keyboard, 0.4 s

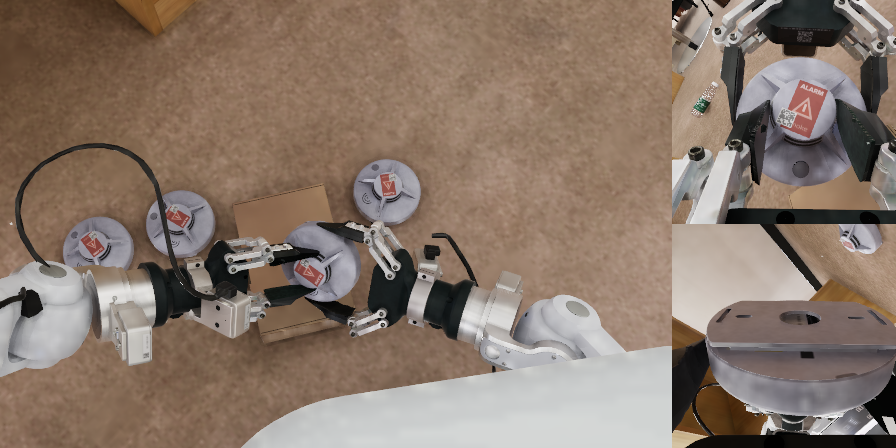R -29 977 261, -92 18 35, -13 70 -70, 97. L -32 958 244, 87 42 26, -12 68 -72, 45. Camera 1192, 0 95 30, 100 0 0

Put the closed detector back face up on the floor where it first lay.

R> d32 r6 s12 L> a1 x45
